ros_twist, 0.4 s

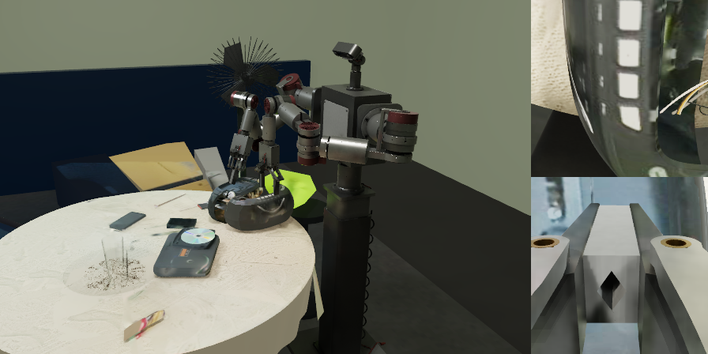R 412 -185 148, 34 19 -92, 51 -86 1, 0. L 313 3 155, 0 -1 -100, 27 -96 0, 82. Camera 930 1682 870, -32 -88 -34, -94 34 0

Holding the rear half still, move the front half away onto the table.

right_twist: {linear: {x: 0.000, y: 0.000, z: 0.000}, angular: {x: 0.00, y: 0.00, z: 0.00}}
right_gripper: {position: 0.000}
left_twist: {linear: {x: 0.002, y: 0.000, z: -0.096}, angular: {x: 0.00, y: 0.00, z: 0.00}}
left_gripper: {position: 0.083}
